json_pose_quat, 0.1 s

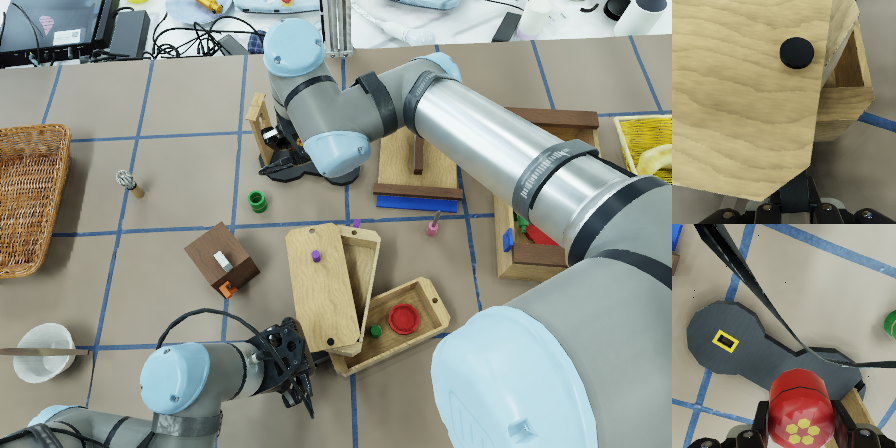R 662 81 123, 21 8 -97, -36 93 0, 45. L 271 79 21, 15 -43 -89, -95 -33 0, 17. Camera 174 -3 817, 41 3 -91, -3 -100 -4
{"right": {"position": [0.662, 0.081, 0.123], "rotation": [0.113, -0.180, 0.977, 0.022], "gripper": 0.045}, "left": {"position": [0.271, 0.079, 0.021], "rotation": [0.134, 0.792, -0.564, 0.191], "gripper": 0.017}}

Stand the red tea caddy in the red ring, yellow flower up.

{"right": {"position": [0.616, 0.056, 0.179], "rotation": [0.114, -0.108, 0.987, 0.014], "gripper": 0.005}, "left": {"gripper": 0.000}}
